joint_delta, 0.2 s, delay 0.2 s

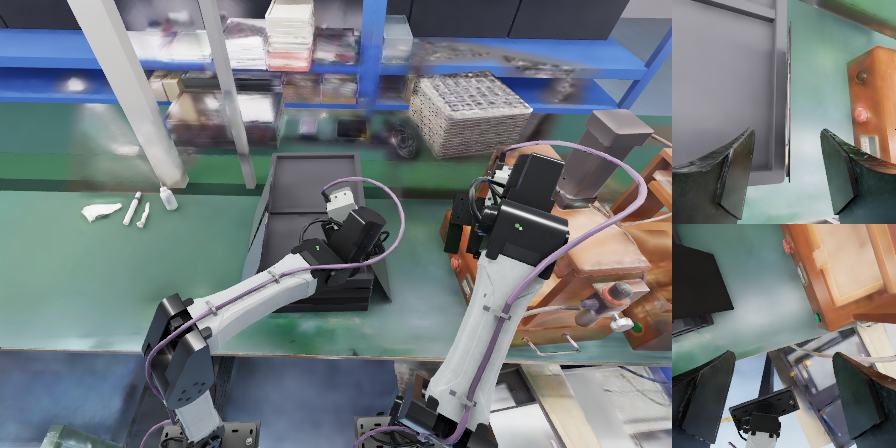R joints -30 77 114 -84 -5 -10, 231 -334 375, 63 -27 -73, -34 -94 6, 87. L joints -52 100 89 -24 -34 -47, 359 -133 244, 86 -20 -48, 0 -92 39, 59. Camera -126 -49 865, 66 -3 -75, -4 -100 1

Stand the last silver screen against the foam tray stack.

L500492514474499513501
